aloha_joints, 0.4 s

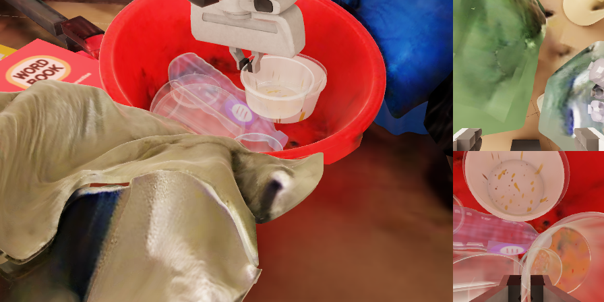R joints -12 44 -17 -97 14 129 102, 564 -746 200, -16 5 -99, -99 3 16, 7. L joints 1 -39 1 -158 -1 121 45, 337 454 464, 4 -2 -100, 2 -100 3, 77. Camera 153 -4 781, 38 -63 -68, -85 -53 1
[0.009, -0.681, 0.012, -2.755, -0.017, 2.114, 0.790, 0.99, -0.214, 0.769, -0.295, -1.693, 0.239, 2.252, 1.772, 0.09]

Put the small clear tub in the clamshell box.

[0.009, -0.681, 0.012, -2.755, -0.017, 2.114, 0.790, 1.00, -0.317, 0.890, -0.265, -1.424, 0.136, 2.140, 1.445, 0.04]
